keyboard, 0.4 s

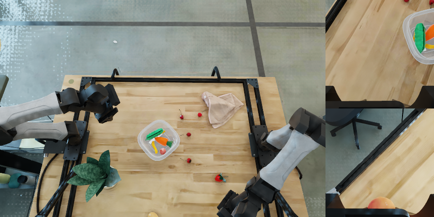R 270 965 -5, -31 89 -33, -69 2 73, 46. L -262 896 378, 45 86 22, 42 0 -91, 45. Camera 1035, -1 91 42, 100 1 0

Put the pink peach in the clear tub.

R> a87 r12 w74 i3 e12 l2 x46 L> x1
